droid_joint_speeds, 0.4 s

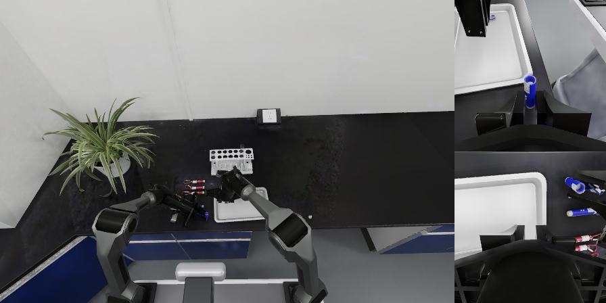R joints 37 116 -93 7 62 34, 344 -17 99, 11 19 -98, 0 98 19, 14. L joints -11 116 -61 -60 62 -52, 294 72 46, -16 -74 -65, -98 16 6, 12. Camera -56 -58 921, 63 2 -77, 0 -100 -3

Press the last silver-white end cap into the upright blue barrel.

[-0.30, -0.11, 0.20, -0.08, -0.08, 0.16, 0.82, 0.00, 0.00, 0.00, 0.00, 0.00, 0.00, 1.00]
